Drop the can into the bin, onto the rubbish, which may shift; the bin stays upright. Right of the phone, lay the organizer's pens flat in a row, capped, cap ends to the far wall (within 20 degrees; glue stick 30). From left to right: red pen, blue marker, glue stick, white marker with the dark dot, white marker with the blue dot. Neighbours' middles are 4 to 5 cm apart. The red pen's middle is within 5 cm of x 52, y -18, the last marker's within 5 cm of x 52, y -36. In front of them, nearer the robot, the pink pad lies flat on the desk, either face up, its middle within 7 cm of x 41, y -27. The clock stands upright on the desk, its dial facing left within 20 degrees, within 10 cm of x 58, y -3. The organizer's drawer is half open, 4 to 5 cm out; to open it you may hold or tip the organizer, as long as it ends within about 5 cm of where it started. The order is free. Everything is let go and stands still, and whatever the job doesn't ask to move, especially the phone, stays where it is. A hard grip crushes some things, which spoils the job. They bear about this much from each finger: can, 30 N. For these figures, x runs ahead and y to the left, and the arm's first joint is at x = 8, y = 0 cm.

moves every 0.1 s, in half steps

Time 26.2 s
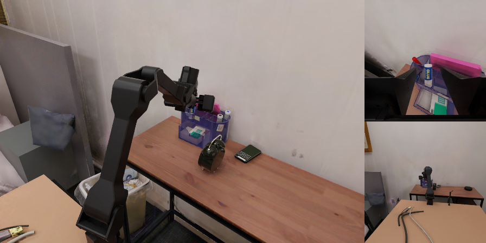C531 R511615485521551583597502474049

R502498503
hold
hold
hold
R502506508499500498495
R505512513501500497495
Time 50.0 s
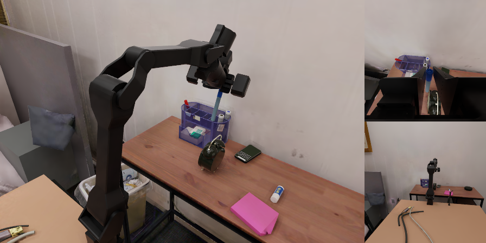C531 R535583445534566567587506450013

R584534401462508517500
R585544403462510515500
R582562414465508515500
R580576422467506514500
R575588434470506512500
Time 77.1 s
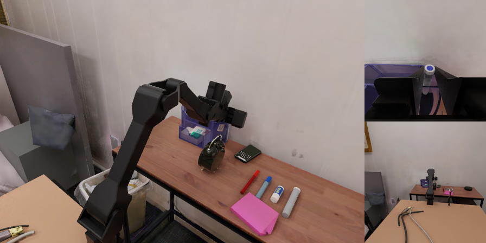C531 R547621475552542574581501442020

R500500500500500500495
R500500500500500500495
R500498500500500500508
hold
hold
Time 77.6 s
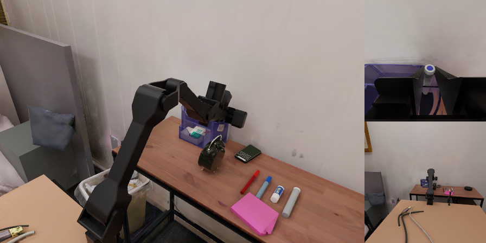C531 R547621475552542574581501442019

hold
R500488500
R502474499
R503450498
R502432496
R502424496
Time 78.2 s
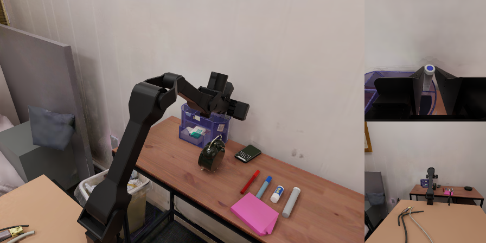C531 R548612475553542574581501442019

R502424496
R505406493
R507392492
R514410471498500501500
R522440450495500503500
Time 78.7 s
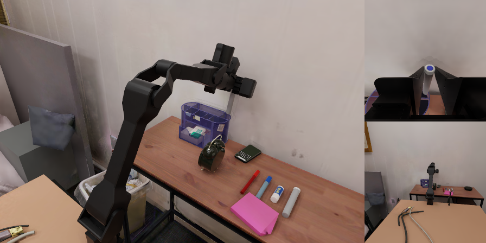C531 R550590472552543574581502441019

R539490415488500507500
R548516394484500509500
R552532381483502510500
R551534379481502511500
R551532379484502512500
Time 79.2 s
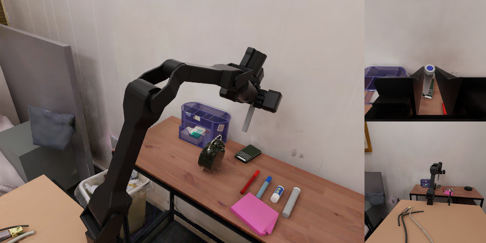C531 R563594444549557566580501440019

R552532378484500512500
R552532378481500511500
R552530378481500511500
R552532378482502513500
R553530380484502512500
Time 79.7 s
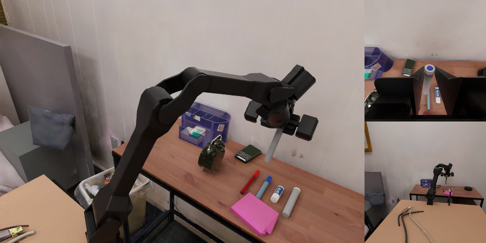C531 R577602413542571556579501439019

R552532378483502510500
R552532378483500510500
R555542386484500512500
R555554395486500512500
R545560426492500509500
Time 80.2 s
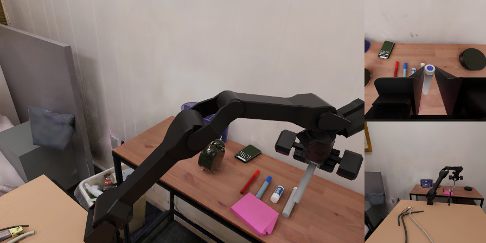C531 R590613385535582546579500439019

R536558454494500506500
R521540481
R511522491
R504506495
hold
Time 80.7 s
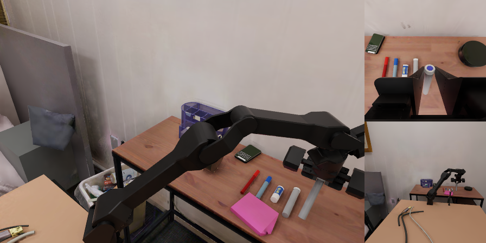C531 R594621381533583545579501439019

hold
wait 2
R499514498
R496528498
R506544510
R517550525
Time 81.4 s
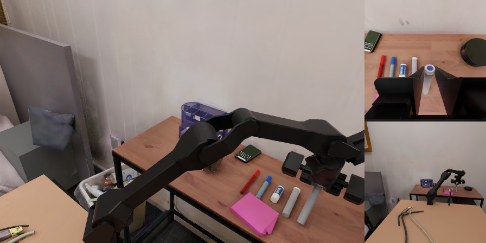C531 R595627382534583545579501439019

R524552534
R527554535
R524562530
R520564523
R512560516
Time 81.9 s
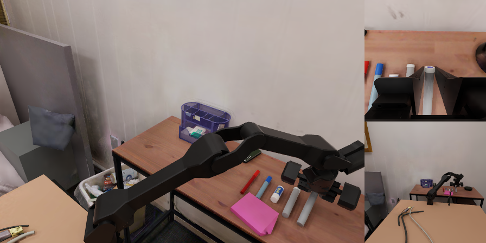C531 R600641389533583545579501439020

R508556509
R506540506
R503526505
R501512502501500502514
R498504501501500502514
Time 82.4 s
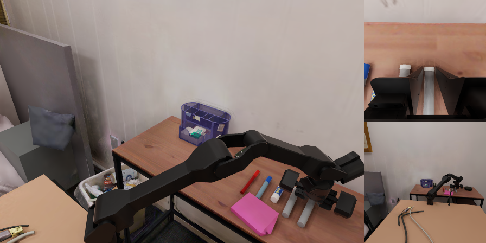C531 R601649390533583545579501439030

R500500500500500500509
hold
hold
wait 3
R496488498
R495474496501500497500
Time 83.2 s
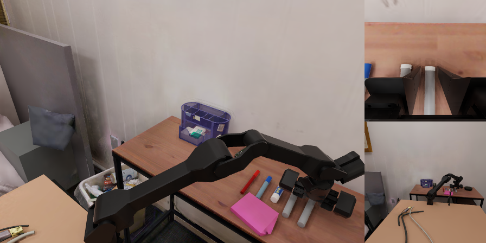C531 R600648390533583545579501439033

R480444489502502496506
R461422481501504495506
R428418470502508496521
R402426466502510499517
R391434463503512501524
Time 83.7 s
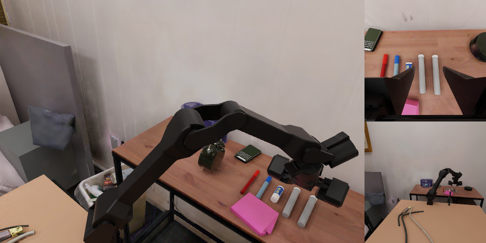C531 R585629384538582544576500435062

R391434463503514501514
R411444470503512501518
R429456476501508502507
R457472485500504500508
R476484491
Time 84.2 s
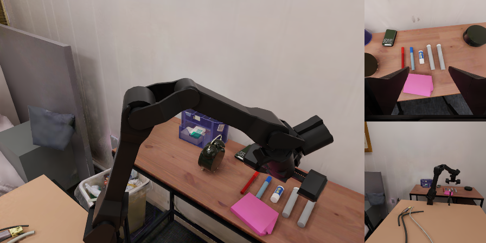C531 R567617377541581542570501429085

R492494498
hold
hold
hold
hold
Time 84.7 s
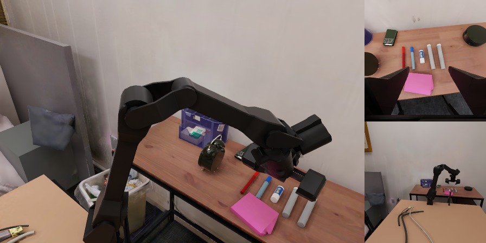C531 R566617377541581542570501429085

hold
hold
hold
hold
hold
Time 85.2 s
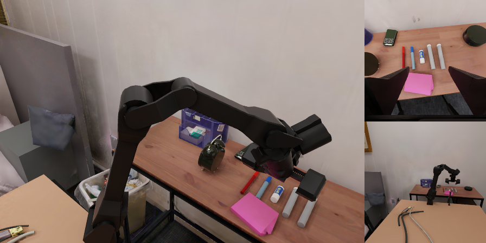C531 R566617377541581542570501429085

hold
hold
hold
hold
hold
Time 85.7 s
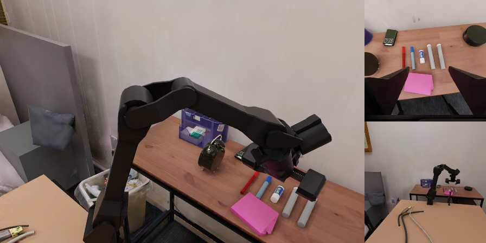C531 R566617377541581542570501429085

done
